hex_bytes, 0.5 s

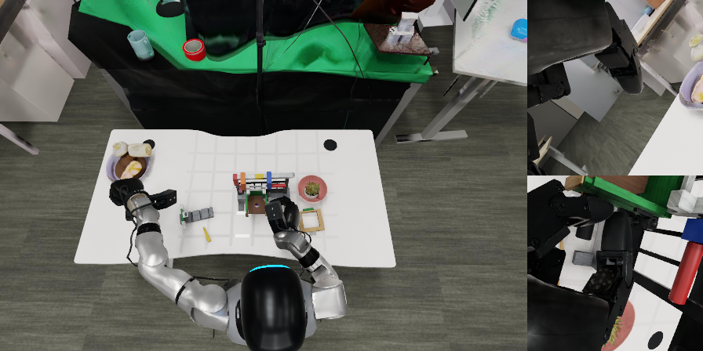R 10 945 321, -72 49 50, 59 4 81, 0, tips -7 85 123, 3 94 122, -44 50 62. L -461 881 312, -45 86 -24, 29 -11 -95, 95, tips -20 -29 124, -24 -141 124, -52 -47 58. Camera 1077, -2 91 42, 100 2 0

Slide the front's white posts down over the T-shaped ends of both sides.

7FE7FF80080180780CFFF800800800800800800800800800AA07DA8A688689481D000800800800800800800800800800
